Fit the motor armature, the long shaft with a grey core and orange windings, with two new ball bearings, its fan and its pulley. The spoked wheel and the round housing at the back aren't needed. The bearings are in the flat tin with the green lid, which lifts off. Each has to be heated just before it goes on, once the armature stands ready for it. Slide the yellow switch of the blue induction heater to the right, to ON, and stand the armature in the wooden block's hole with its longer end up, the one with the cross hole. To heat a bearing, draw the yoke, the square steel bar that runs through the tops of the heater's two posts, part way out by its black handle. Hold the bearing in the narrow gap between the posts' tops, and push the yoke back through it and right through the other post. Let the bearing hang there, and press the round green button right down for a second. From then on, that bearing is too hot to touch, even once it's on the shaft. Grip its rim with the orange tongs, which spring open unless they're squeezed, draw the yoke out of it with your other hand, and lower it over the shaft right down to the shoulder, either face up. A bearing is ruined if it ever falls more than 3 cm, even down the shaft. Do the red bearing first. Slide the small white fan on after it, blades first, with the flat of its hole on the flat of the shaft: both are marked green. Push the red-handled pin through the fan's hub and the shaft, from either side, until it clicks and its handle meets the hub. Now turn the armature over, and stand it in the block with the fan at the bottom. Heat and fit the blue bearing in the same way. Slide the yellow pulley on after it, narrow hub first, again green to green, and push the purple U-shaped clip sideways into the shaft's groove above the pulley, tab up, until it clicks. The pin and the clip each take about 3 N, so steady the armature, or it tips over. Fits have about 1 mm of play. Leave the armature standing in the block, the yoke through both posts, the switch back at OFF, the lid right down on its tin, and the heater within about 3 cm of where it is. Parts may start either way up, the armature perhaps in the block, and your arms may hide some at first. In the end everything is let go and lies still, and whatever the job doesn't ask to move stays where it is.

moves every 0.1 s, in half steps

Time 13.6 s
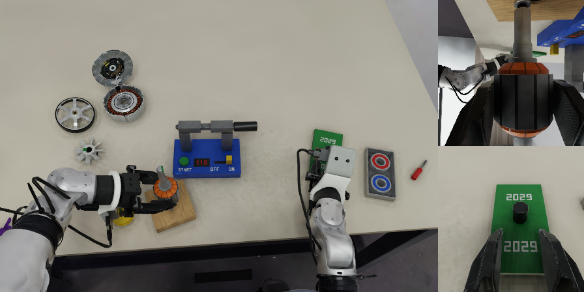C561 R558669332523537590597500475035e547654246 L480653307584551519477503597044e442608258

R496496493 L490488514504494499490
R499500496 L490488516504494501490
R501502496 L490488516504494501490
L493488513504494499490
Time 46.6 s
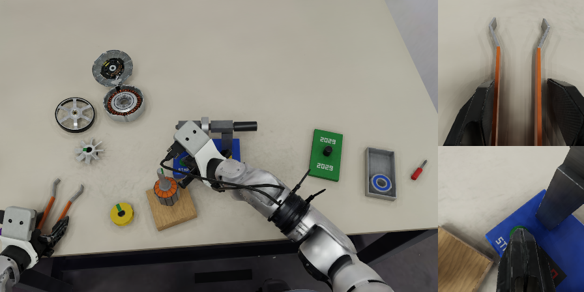C561 R481667332438558552564500577000e542639278 L418676305519555581598500478041e436626236

R503510495 L500502500499500502490
R503508497
R503506497
R503506497
R503506497
R502506499
R502506499
R502506499
R502504499
R502504499
R502504499
R502506499
R502506499
R502504499
R502504499
R502492499 L501488498
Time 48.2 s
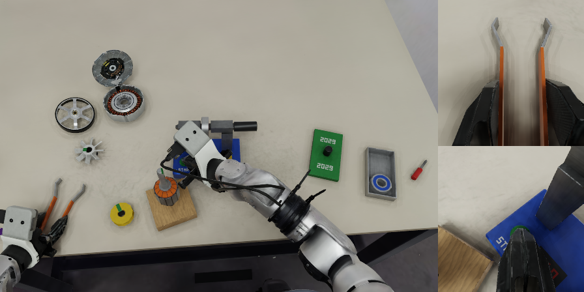C561 R481667332438559552564500577000e542639278 L418675305518555581598501478037e435625236

R502478499 L501474498
R510470492498500501538 L506462500498500501500
R515460489500502508538 L511454507499502502500
R535460476502506525528 L530444518498510516500
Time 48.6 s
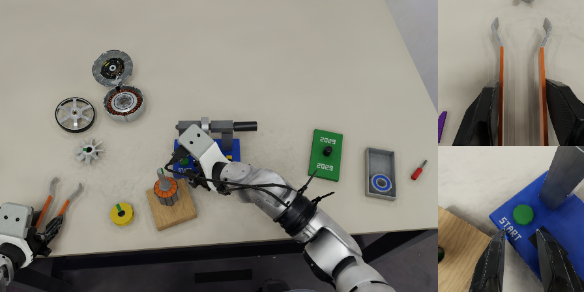C561 R485668327439563548564503577033e546640276 L418670304517558580597503477037e433619233

R544454464505508543508 L548436529497518528500
R559454457501512558500 L580416543493528544500
R565454457496516565500 L601406549489534551500
R567454474486522571500 L613394552487536559500
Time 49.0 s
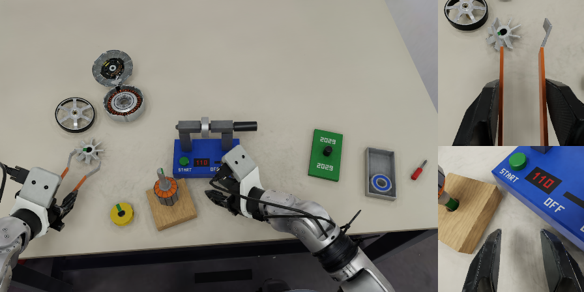C561 R497670316428551548566529569037e558648262 L431654313514564576589526461037e432609235

R560436499484528578500 L612394548482534561500
R551430526479532579500 L613398544479532567500
R550436540472534575500 L613404542476532570500
R537438557469536572500 L612422537473530573500
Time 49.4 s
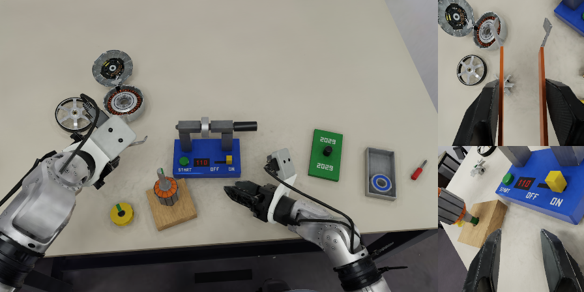C561 R506664317421529553557567548037e561650253 L455635323505575566560550438037e439598251

R531442564463536571500 L606436536472528577500
R521438570461534570500 L605462531472524577500
R519430571461532570500 L602480529474520578500
R520430565465530570500 L591508522480514567500
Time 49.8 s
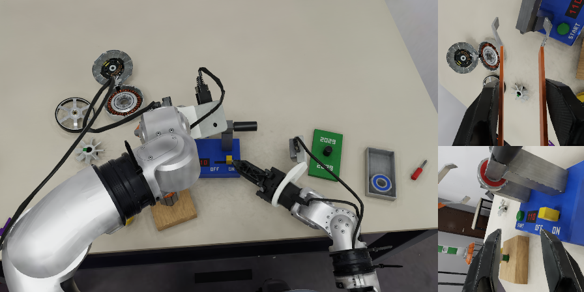C561 R508657326422514561531593518037e555651256 L479630327482583554518556419037e462587268

R526432560468528568500 L578518518489510557500
R535448557478524554500 L548520513496504538500
R540460554485522542500 L532510512502502525500
R537478547492520523500e482494522 L505496512505498512500
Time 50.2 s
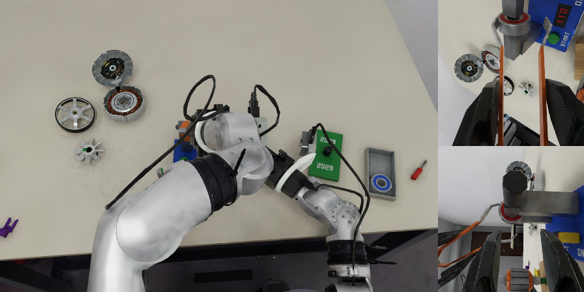C561 R512652333427502569504600501037e551651259 L490635328467580551502554416037e481589272

R532486545495518513500e482494522 L499492510504498507500
R523488533498514506500 L492490506
R517490523500510500500 L494490507
R508484517504508501500 L494488507
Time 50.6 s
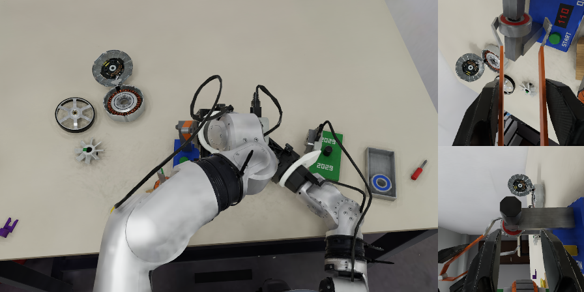C561 R515652336431502572500600497037e549651260 L490635329465579550501554416037e482589272

R504484516504506501500 L494488507
R504482516506506502500 L497490505
R505482514506506502500 L497492503
R505486512504504501500 L499494502
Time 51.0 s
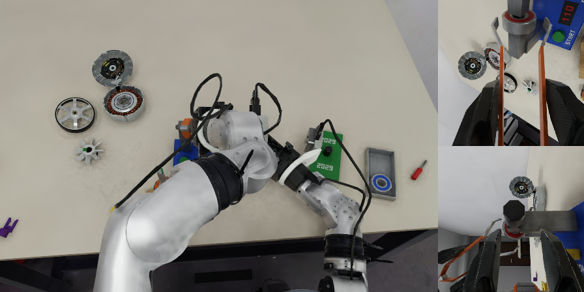C561 R515651337432501573500600498037e549650261 L489634329465578551501555417037e482589272

R502490507
R501492504
hold
hold
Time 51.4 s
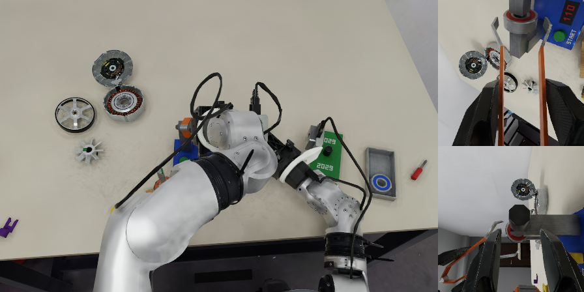C561 R516650338432500573500600499037e549650261 L489634330465578552501555417037e482589272

hold
hold
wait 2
R495500505 L495504503501504496500
R489498510501500498500 L491508504500506492500
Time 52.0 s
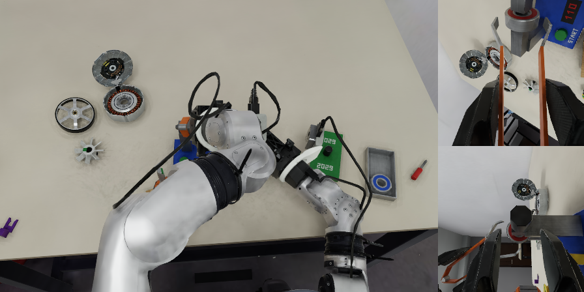C561 R515650339432500573499600499037e549650262 L488633330465578552501556417037e482589272

R480500520 L494518509500506492500
R475504526 L503528511498506493500
R475506525 L507528514
R480508520 L504524517
